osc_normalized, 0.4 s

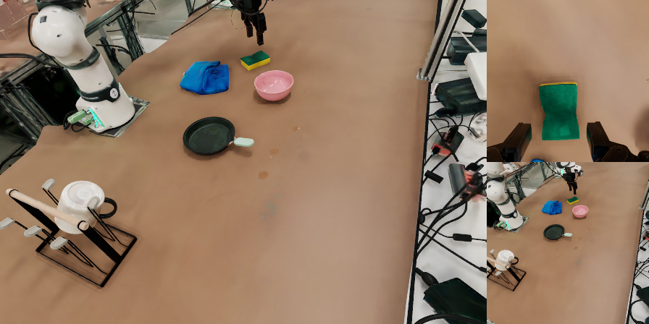R 373 462 101, 2 -2 -100, 79 -62 2, 63. Camera 839 -532 641, -35 56 -75, 91 41 -12

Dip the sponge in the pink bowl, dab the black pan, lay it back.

[0.004, 0.001, -0.011, 0.001, 0.003, 0.005, -0.99]
